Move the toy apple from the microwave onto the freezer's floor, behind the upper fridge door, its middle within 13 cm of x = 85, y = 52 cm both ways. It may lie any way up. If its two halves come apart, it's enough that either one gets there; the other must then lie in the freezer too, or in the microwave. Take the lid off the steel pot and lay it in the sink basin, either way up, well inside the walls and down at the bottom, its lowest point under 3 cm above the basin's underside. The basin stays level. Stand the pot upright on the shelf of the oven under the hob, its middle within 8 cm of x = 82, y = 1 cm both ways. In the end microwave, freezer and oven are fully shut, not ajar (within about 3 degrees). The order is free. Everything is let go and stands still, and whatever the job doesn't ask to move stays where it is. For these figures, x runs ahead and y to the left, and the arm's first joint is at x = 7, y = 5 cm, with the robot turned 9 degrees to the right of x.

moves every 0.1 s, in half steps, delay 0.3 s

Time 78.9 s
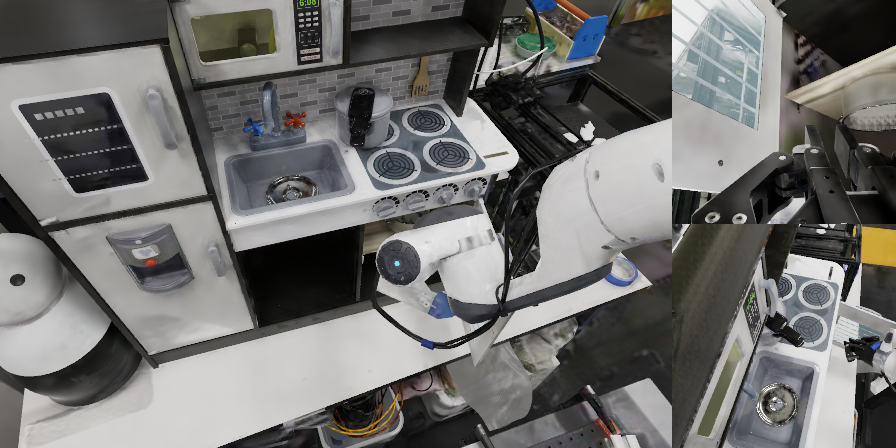C550 R552688390535572559413501550016e593560294

R568434470467504525488
R586428477471502523492
R628442490481500517493
R663456497490496508500
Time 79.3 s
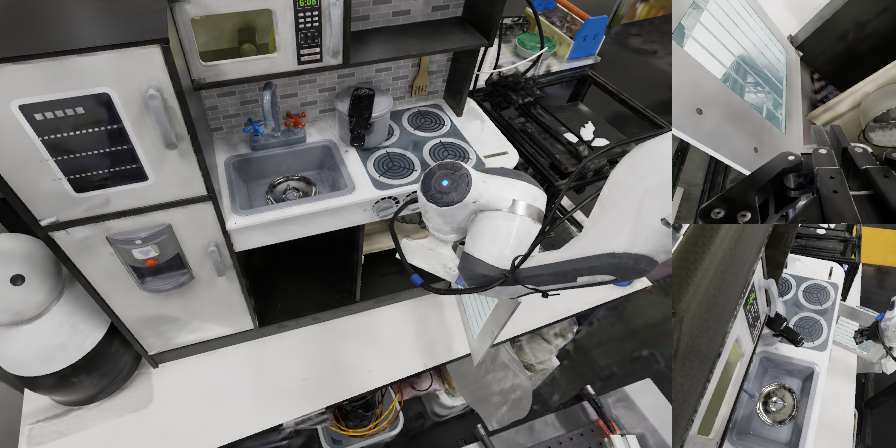C550 R559678386526589539415502553007e602555284

R683484502495496504500
R684506506497494503500
R651534509500496504500
R619558509502496506500
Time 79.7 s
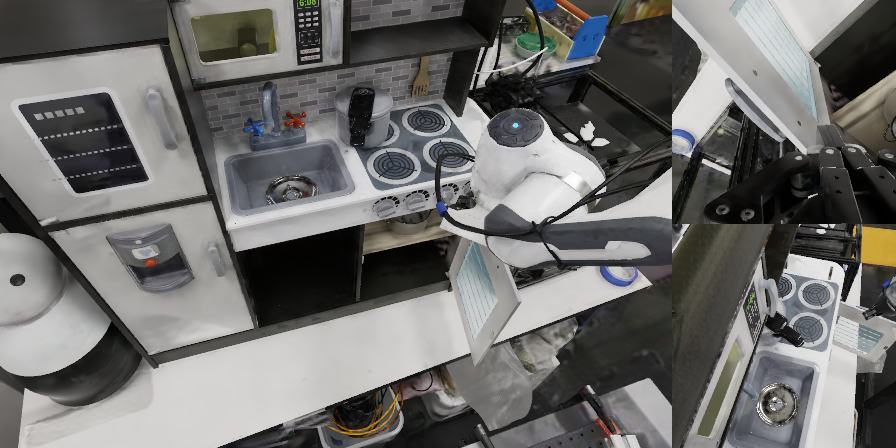C550 R576670386518594527414502552000e609552275

R570588506
R536612504
R503608503
R483596501503498497500
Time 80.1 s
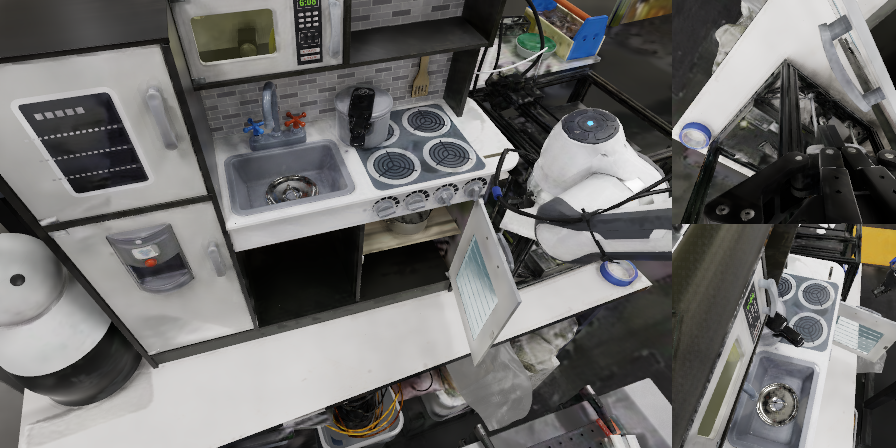C550 R599674388516595526413501550000e614552274

R455560497507500497500
R433530491509500496500
R411506489514498496500
R400496489516496496500
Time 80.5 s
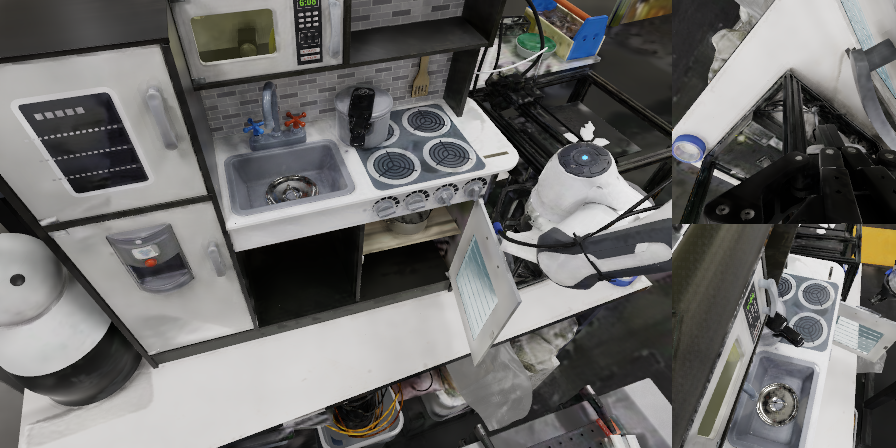C550 R600689386515595526412501548000e611553283

R394494496517496495500
R393494503518496492500
R399494518518496492500
R402498530520496490500
